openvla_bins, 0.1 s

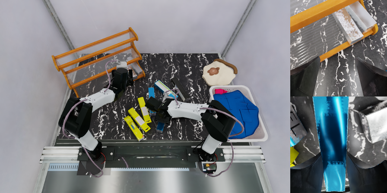R 104 146 972, 11 17 98, 96 24 -15, 37. L -130 -116 1011, 1 -55 83, 100 -1 -2, 68. Camera 941, -2 -51 -86

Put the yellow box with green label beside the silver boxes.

128 128 128 128 128 128 80 128 128 128 128 128 128 207
